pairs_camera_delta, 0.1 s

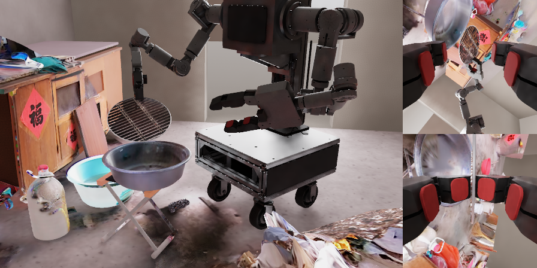R -284 -140 1754, 16 74 -65, 9 -67 -74, 2. L 76 -69 1426, -85 12 52, -44 -69 -57, 106. Base. Camera 1071, 0 -94 -34

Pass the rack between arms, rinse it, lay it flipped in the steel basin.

R: position x=+16 y=+40 z=-18 rotation rx=+2.5 ry=+0.5 rz=-0.4 grip=-2 | L: position x=+0 y=+0 z=+0 rotation rx=+0.0 ry=+0.1 rz=+0.0 | base forward=+0 left=+0 turn_left=+0.0
